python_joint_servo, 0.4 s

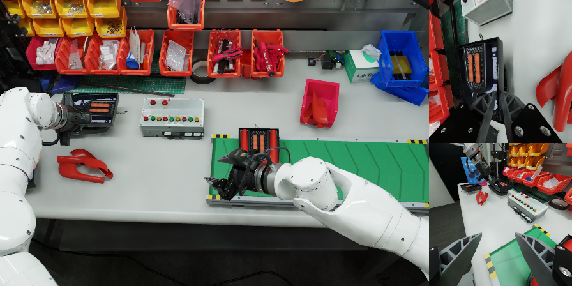R joints -8 -27 7 -119 84 32 2, 464 6 135, 46 72 -52, 84 -54 -1, 60. L joints -19 -50 42 -40 -31 -13 -51, 678 413 85, 50 -5 -86, -86 9 -50, 6. Camera -9 -12 965, 56 2 -83, -2 -100 -4
right.servo_j([-0.133, -0.469, 0.121, -2.076, 1.470, 0.561, 0.041])
right.gripper.move(0.060)
left.servo_j([-0.335, -0.873, 0.726, -0.700, -0.533, -0.226, -0.897])
left.gripper.move(0.006)

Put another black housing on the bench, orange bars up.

left.servo_j([-0.429, -0.869, 0.724, -0.731, -0.523, -0.204, -0.966])
left.gripper.move(0.000)
